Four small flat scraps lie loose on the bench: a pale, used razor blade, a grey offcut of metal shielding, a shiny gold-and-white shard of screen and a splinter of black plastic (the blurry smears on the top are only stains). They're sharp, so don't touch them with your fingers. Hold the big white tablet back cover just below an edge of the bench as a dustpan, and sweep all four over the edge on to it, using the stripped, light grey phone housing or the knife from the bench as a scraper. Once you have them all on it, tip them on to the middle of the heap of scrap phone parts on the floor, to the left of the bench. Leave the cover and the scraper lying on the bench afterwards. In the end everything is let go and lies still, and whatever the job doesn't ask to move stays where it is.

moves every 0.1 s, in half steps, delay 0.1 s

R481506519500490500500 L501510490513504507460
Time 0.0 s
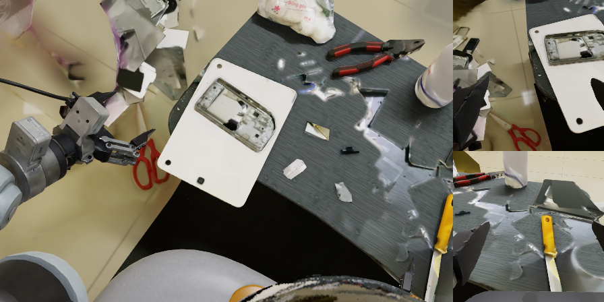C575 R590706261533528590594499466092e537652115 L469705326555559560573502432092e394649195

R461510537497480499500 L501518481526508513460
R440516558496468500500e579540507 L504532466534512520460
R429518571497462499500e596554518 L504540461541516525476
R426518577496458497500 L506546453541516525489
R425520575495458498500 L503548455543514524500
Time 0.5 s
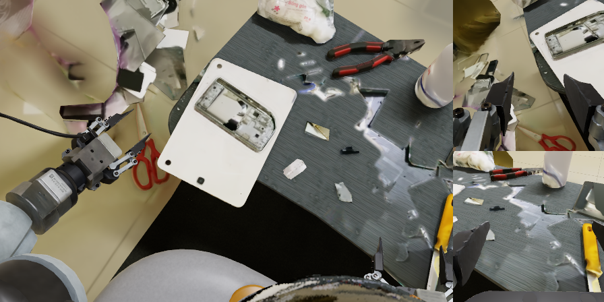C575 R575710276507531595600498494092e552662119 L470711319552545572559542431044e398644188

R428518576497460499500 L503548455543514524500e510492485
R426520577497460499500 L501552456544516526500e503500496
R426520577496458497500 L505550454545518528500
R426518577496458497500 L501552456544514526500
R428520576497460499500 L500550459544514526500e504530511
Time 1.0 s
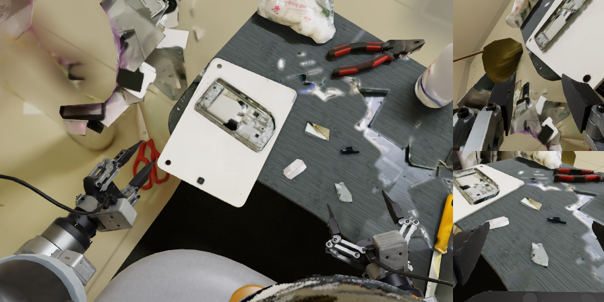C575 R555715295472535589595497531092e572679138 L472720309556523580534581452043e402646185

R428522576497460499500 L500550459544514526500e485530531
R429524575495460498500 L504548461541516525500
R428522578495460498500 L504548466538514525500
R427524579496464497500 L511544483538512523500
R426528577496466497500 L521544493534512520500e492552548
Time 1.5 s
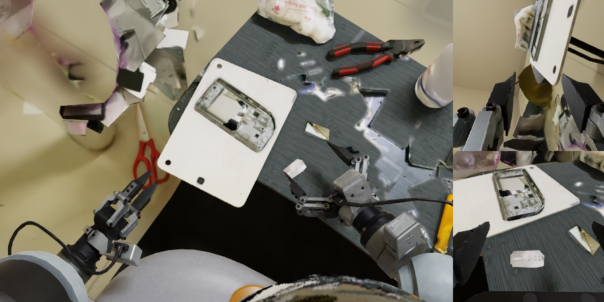C575 R535720313442538572578498563092e585693168 L474729300564505577508599487043e403656190

R423532572496468500500 L535534522523508513500e489550554
R425534571497472499500 L545526541512506509500
R434534559497478499500 L550514550507502505500
R444530549497482499500 L545510549504502503500
R471518527497490499500 L526506527e500522525
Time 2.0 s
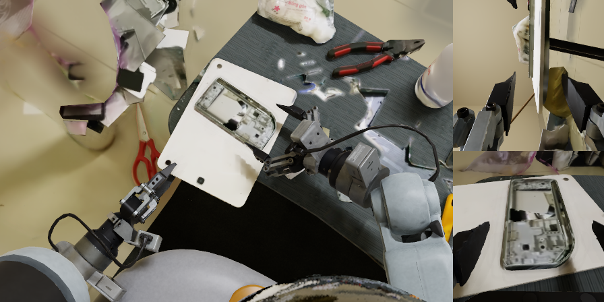C575 R517728329427540555560500580092e586697195 L485735310567500574500600499043e404667199

R491506509 L508502507e492506515
L499504498
hold
hold
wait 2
R499516498 L500500500500500500460
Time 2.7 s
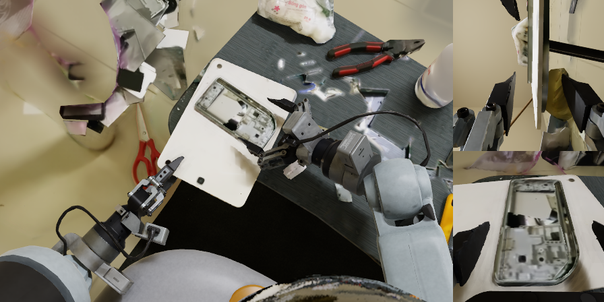C575 R516729330426541554559500580092e585697200 L486735311567500574500600500043e404669201

R499532498 L500498500500500500460
R499534498 L500498500500500500467
R500526500 L500498500500500500487
R500512500
R500506500
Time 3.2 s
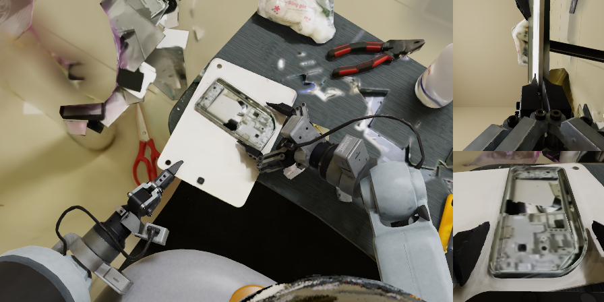C575 R516734330426541554559501581092e584698200 L486735311567500574500600500003e404669201

hold
hold
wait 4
R500500500500502500460
R500500500500502500460
R500500500500500500460
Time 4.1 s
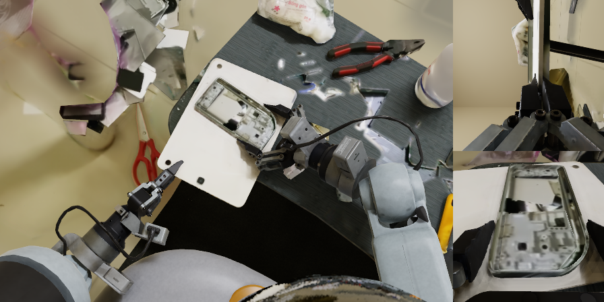C575 R515734330427540555560500580078e584698199 L486735311567500574500600499003e404669201

R502502499500500500460
R502502499500500500460
R502502499500500500460
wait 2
R507472496
R512440493
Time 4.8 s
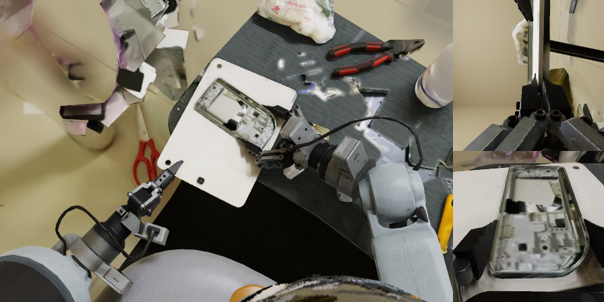C575 R516734329427541554560501580078e586697197 L486735311567500574500600499003e403668201

R544432472502500499490 L487480509
R571444450501498497490 L474460519
R599476430497498495490 L449466544502506499498
R602488424499496494490 L429486562502510499498e452490563
R607498421499496494490 L412498573503508501498
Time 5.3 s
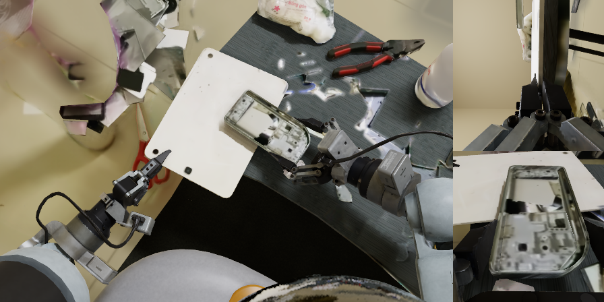C575 R535725315427545552558501581078e596691186 L476730319570500572500600499003e397665207

R606498422497496495490 L415502569501508502498
R607498421497496495490 L413502570501506502498
R607498421497496495490 L411502571500506500498
R607502421497498495490 L411504571500508500498
R608502423497498495490 L410504574501508502498e470490596
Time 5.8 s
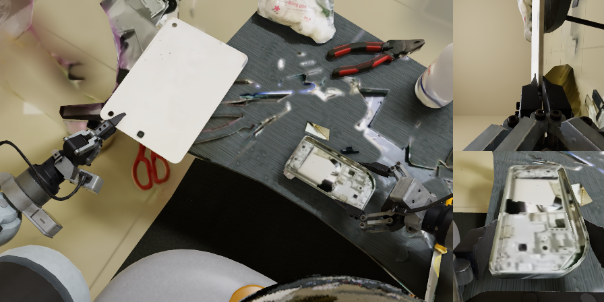C575 R563725294427549548555500583078e608679170 L454730336575500566500600499003e389665225

R609504420497498495490 L417512568501506502498e478492598
R610506422497498495490 L425524559500506500498
R593516436 L455544531
R577524453e524460482 L483554511e514522542
R541516475e519472492 L501536497e506510524
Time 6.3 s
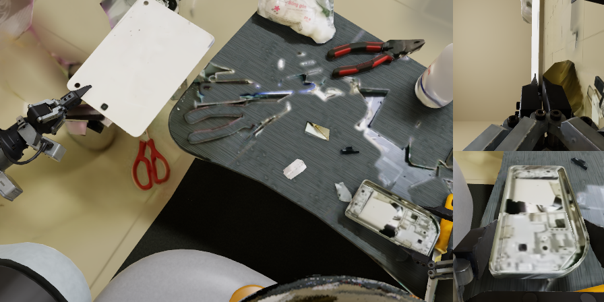C575 R587728277428552546554500584078e614668159 L441736348578499563501600500003e387666242

R516508491 L499512498
R496496502 L497498504
R497494504
R497494504
R496496502
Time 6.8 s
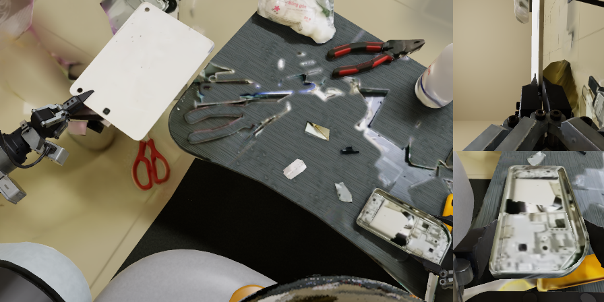C575 R589729276428553546554500584078e616665159 L441738347578500563500600500003e388667245

hold
hold
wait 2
R493518504 L508500498
R489534508 L518500495
R464526522499500498490 L513500495
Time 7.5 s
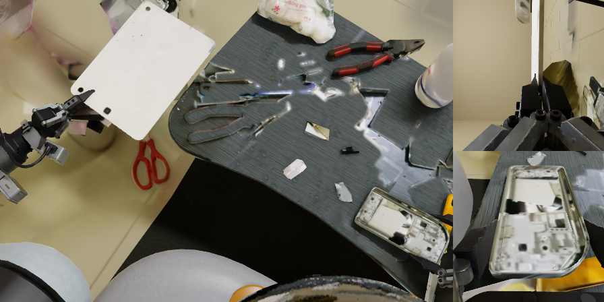C575 R588732276428552546554500584078e616667160 L442738347578500563500600500003e388667245

R445510537497500495490 L505500497e491488509
R427502542e497518524 Le490486515
R422498545498498496490e495524528
R424498544497498495490
R423496547
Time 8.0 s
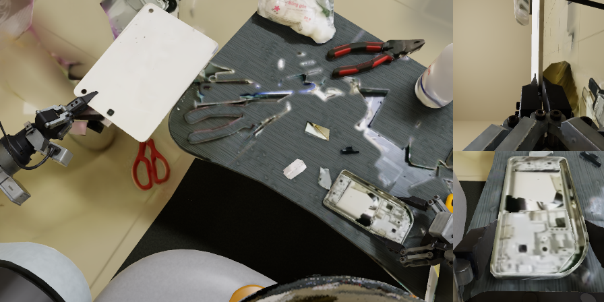C575 R572734287431557544554500584078e613673166 L443738347578500563500600500003e387665246

R423496547498498496490
R424498548
R424496548498498496490 Le493488513
R423496547497500495490 Le492488515
R424496548
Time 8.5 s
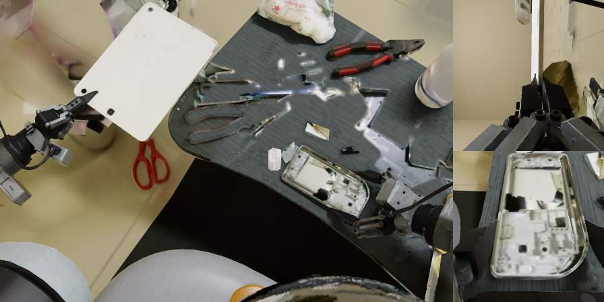C575 R553734299433561543554500584078e608681177 L443738347578500563500600500003e386665247

R423498547498498496490
R426498547497498495490
R426496547
R425498546498500496490
R427500546497500495490
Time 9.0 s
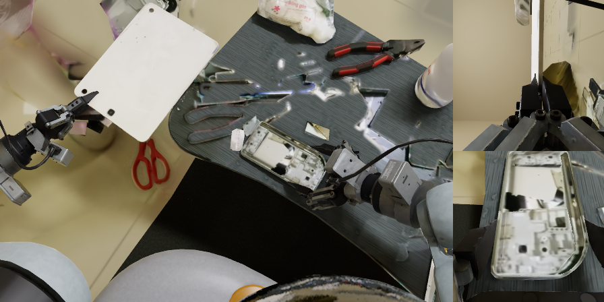C575 R534734310435564541554500584078e602688191 L443738347578500563501600500003e386664248

R426498547497500495490
R426500547 Le494490510
R426502547498498496490 Le495490512
R427502546495498496490
R434500543497500495490
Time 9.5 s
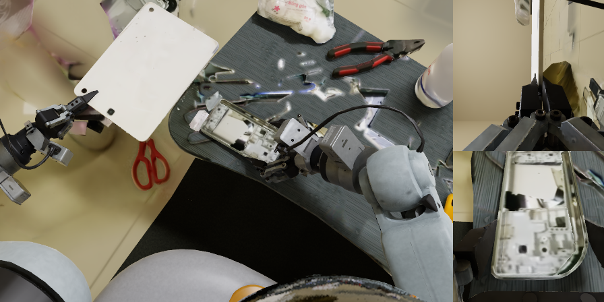C575 R516734322438568539553500585078e592693207 L443737347578500563500600500003e386663249

R440502540497500495490e457508555
R444504535
R446502534495500496490
R490478515
R526452493
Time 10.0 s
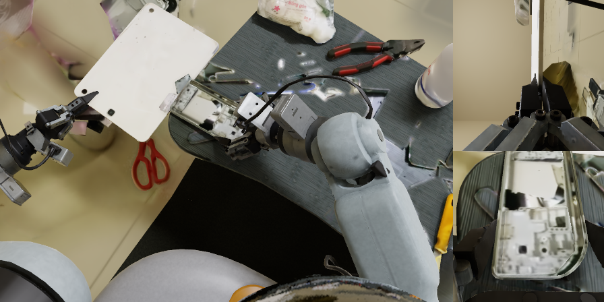C575 R504733329441572537552499586078e583695217 L443738347578500563501600500003e386663249

R583462482499500503490e523500471
R615482473501496502490e586480469
R647502472500496496490
R640498469500494496490
R639498470501494497490
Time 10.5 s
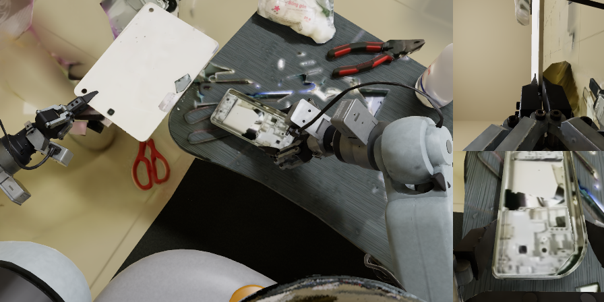C575 R531728322439572533548500588078e590693210 L443738347578500563500600500003e385663250

R639500470499494498490e587456466
R640502469498496496490e590446469 Le496492509
R646504471499496494490 Le496492509
R639504467498494496490
R640502469499496498490e568442479
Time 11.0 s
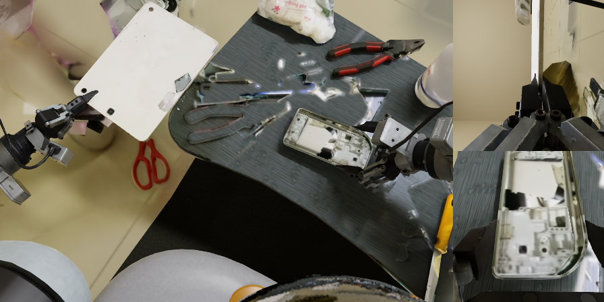C575 R565728313437573529541500591078e609682202 L443737347578500563500600500003e385662251

R640502469499496498490e570434482
R644508467497496495490
R614512467
R591516471497500499490
R549510482e524470494
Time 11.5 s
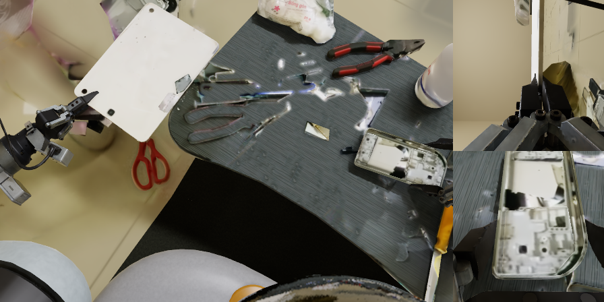C575 R595730304437574526537500593078e620672198 L443738347578500563501600500003e385662251

R519502497e519476497
R504502498
hold
hold
hold
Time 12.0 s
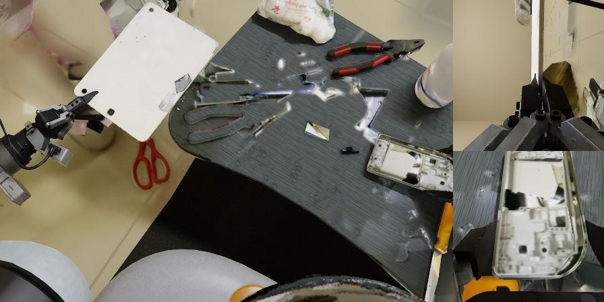C575 R597730304437574526538500592078e622669198 L443738347578500563500600500003e385662251

R495516503
R488534507
R458530514
R435512522496500497490e506490515
R420504528497498495490e509486520
R421502527498496492490
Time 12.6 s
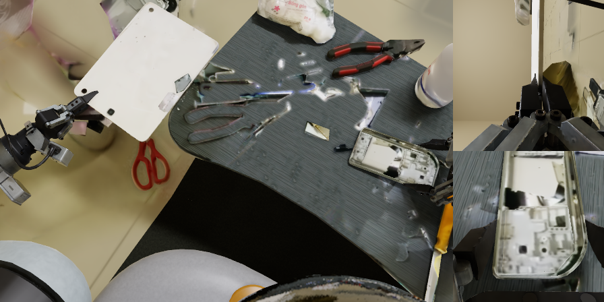C575 R586734309439575526539500592078e621670201 L443738347578500563500600500003e385662251

R416502530497498495490
R414500531498498496490
R415500533500498496490e489504538
R417500532499498494490e489502542
R416500530497498495490
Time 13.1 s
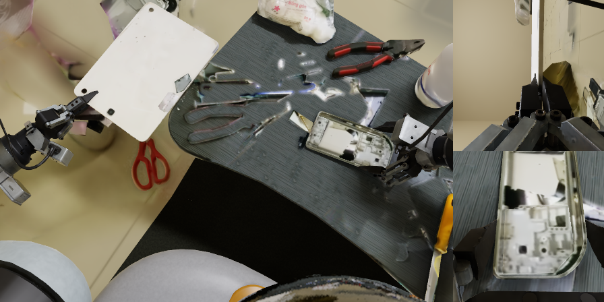C575 R566734317443578524539500592078e618671210 L443738347578500563500600500003e385662251

R414500531497498495490
R417500532
R417500532500498496490
R419500531499500494490
R417500532
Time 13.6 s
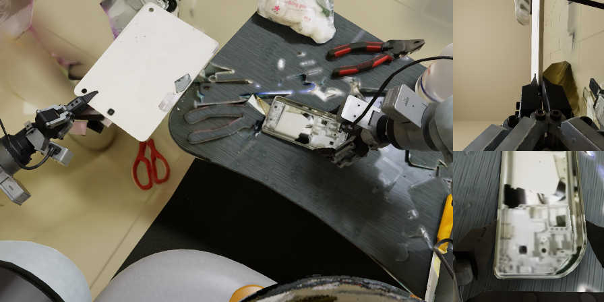C575 R546734326446581523539500592078e611674222 L443738347578500563500600500003e385662251

R415500533498498496490
R418502533497500495490
R421502534497500495490
R419502531497500495490
R424502532497500495490
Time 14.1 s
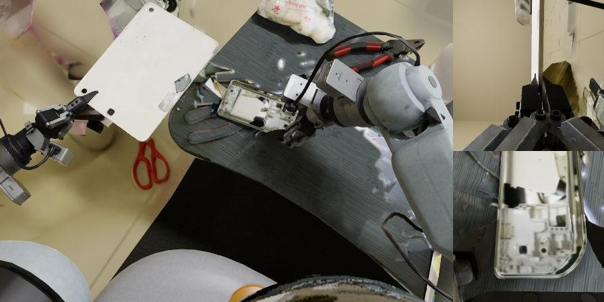C575 R525734334450584521539500592078e599677236 L443738347578500563500600500003e385662251

R425502530497498495490
R430504531
R430504527498500496490
R464478508e399556494
R488450491498504508490
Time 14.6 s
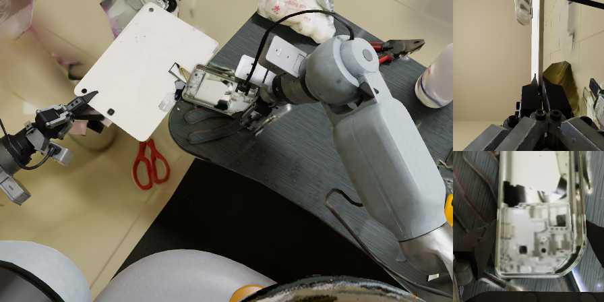C575 R509734340453586519537500593078e584682242 L443738347578500563500600500003e385662251

R547458477504506511490
R575478457505506513490
R604500443502508508490e596504418
R599496444505508509490e600494416
R589506454504504503490
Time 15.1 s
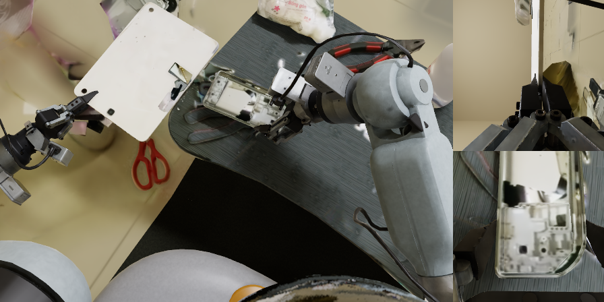C575 R528728330447581525542500591078e589687229 L443738347578500563500600500003e385662251

R568510461
R532504480
R511500494e516494491
R495498498e509494500
hold
